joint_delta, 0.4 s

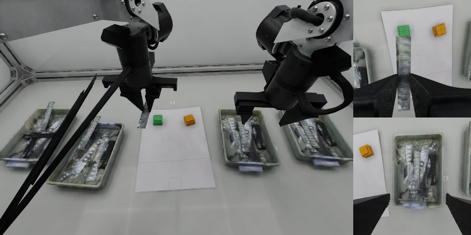R joints 15 90 70 -61 4 22, 302 -225 148, 17 -2 -99, -11 -99 0, 87. L joints -34 126 121 -83 -1 -27, 359 57 151, 3 0 -100, -12 -99 0, 19. Camera 35 -21 456, 69 0 -73, -3 -100 -3

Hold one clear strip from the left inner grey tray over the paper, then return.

R500500500500500500501 L482538583450505480488
